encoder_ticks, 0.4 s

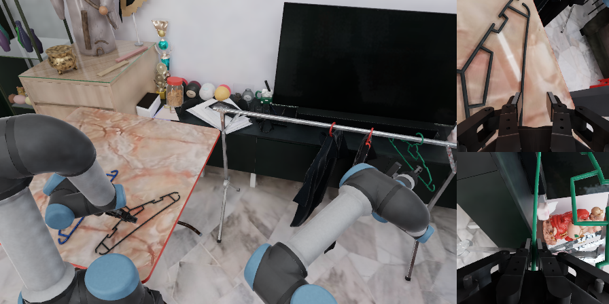R joints -221 -10 58 -212 -86 -82, 806 -763 735, 76 -58 -28, 12 -30 95, 6. L joints -152 -78 143 -145 -132 52, 296 375 792, 21 -65 -73, -41 -74 54, 33. Camera -327 -107 1710, 75 14 -65, 18 -98 0
-471,1937,2713,-364,1067,1120,6,321,1157,3679,394,546,2642,33

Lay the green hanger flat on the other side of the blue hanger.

-557,1758,2916,-167,1266,1105,0,321,1157,3679,394,546,2642,33
